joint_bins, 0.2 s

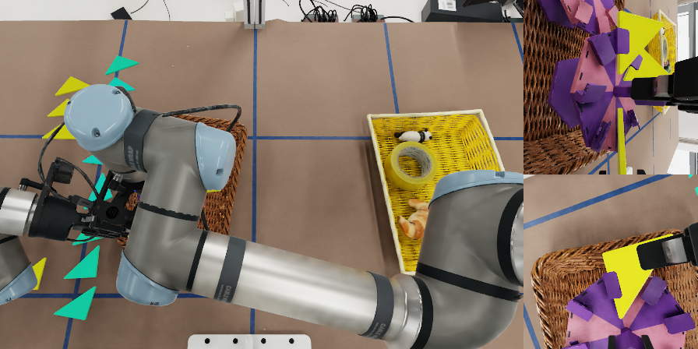R joints 23 -18 69 -99 105 -86, 389 165 160, 0 0 -100, 35 94 0, 27. L joints -33 -99 -87 -193 -125 -97, 317 219 154, -9 -86 -51, -5 -50 86, 30. Camera 189 -19 812, 35 -1 -94, -1 -100 1

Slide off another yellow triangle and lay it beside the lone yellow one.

128 128 128 128 128 128 1 128 128 128 128 128 128 78
